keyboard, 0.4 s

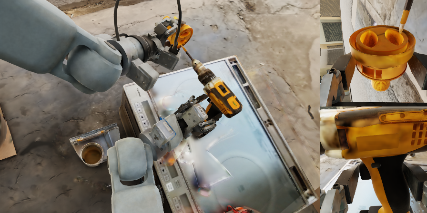R 270 525 237, 82 10 56, 57 -2 -82, 57. L 144 463 413, 66 34 67, -19 94 -28, 62. Camera 863, 18 91 37, 98 -20 0

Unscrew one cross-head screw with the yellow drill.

R> x1 L> d3 s4 x41
